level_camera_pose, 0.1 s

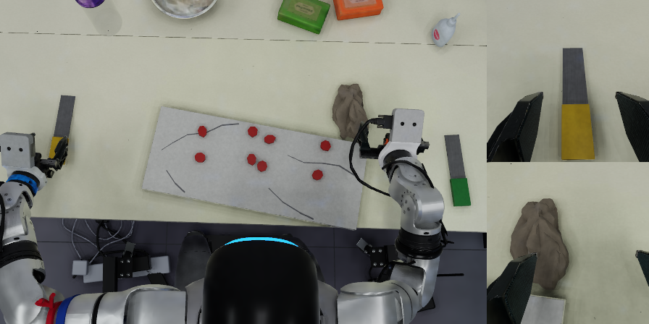R 270 862 243, 3 64 77, 100 2 -5, 81. L -369 860 218, 9 53 84, 100 -1 -10, 58. Camera 921, 0 98 20, 100 0 0
R567715311503564577600502495081 L408715305509553584600499490058

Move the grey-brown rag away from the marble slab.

R561716314503567574600501494082 L408715305509553584600499491060
